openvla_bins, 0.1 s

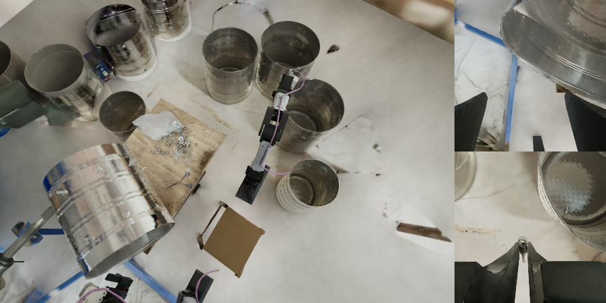R 300 -304 1440, 24 -28 93, 86 50 -7, 9. L -425 489 914, -72 -22 65, 49 -83 26, 87. Camera 1324, 0 -30 -95

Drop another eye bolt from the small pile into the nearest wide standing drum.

148 130 129 128 131 129 0 128 128 128 128 128 128 255
